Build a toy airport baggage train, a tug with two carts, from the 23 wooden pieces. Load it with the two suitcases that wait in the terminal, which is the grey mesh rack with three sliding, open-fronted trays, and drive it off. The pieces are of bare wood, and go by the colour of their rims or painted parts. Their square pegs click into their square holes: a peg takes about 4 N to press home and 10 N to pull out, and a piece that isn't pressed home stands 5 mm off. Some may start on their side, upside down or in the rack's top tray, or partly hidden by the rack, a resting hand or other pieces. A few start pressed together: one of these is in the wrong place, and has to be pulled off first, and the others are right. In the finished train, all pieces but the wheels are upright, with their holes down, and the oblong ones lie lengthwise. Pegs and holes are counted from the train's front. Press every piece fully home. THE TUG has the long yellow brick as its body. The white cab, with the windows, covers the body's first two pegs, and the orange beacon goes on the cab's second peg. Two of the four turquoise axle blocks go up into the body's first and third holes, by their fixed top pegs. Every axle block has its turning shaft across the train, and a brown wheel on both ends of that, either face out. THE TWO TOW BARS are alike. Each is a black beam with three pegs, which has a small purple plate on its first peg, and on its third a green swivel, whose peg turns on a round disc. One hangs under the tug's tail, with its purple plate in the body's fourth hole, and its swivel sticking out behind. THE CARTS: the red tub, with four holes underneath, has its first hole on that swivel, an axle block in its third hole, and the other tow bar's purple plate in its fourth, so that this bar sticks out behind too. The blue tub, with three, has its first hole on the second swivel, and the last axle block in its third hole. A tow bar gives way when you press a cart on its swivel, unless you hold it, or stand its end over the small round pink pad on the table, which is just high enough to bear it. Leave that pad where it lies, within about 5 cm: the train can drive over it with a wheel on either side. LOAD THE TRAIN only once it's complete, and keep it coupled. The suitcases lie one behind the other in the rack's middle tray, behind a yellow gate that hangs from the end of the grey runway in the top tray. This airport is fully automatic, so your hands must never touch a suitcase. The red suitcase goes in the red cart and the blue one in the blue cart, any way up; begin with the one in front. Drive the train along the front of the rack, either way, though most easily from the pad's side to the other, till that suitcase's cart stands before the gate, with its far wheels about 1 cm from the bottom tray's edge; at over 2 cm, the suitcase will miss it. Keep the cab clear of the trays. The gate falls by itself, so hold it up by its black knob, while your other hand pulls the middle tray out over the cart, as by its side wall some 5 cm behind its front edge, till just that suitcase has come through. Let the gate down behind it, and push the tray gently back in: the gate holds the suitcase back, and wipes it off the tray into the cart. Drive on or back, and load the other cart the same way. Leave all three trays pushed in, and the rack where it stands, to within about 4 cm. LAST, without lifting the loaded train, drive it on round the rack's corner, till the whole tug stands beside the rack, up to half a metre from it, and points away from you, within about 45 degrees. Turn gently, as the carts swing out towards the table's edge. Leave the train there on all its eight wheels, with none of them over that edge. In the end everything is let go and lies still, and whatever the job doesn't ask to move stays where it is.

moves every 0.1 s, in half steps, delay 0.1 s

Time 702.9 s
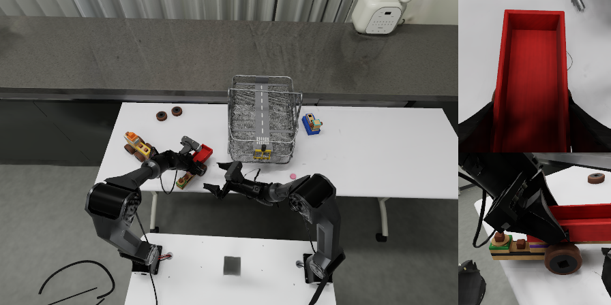C558 R478711356412521543546516587099 L462719373531584544582501442052

L496552452482506505490
L494536466485502505490
L492518482489498503490
L493508490493498502490
L494496497497498500490
